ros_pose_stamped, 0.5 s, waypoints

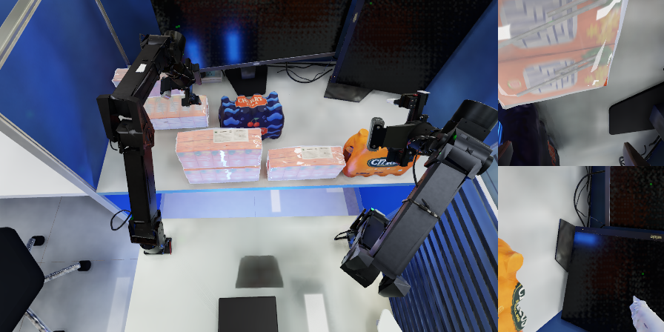R 213 -322 311, 82 16 -55, 56 2 83, 87. L 482 185 134, 23 -30 -93, 97 1 23, 72. Camera -181 38 828, 47 -2 -88, -3 -100 1
right_pose: {position: {x: 0.2132, y: -0.3220, z: 0.3109}, orientation: {x: 0.589, y: 0.656, z: 0.378, w: 0.283}}
right_gripper: {position: 0.0872}
left_pose: {position: {x: 0.4816, y: 0.1851, z: 0.1339}, orientation: {x: 0.703, y: 0.685, z: -0.026, w: 0.191}}
left_gripper: {position: 0.0723}

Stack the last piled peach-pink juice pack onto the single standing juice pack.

right_pose: {position: {x: 0.2106, y: -0.3242, z: 0.3200}, orientation: {x: 0.560, y: 0.663, z: 0.381, w: 0.320}}
right_gripper: {position: 0.0876}
left_pose: {position: {x: 0.4897, y: 0.1491, z: 0.0946}, orientation: {x: 0.673, y: 0.723, z: -0.038, w: 0.150}}
left_gripper: {position: 0.0720}
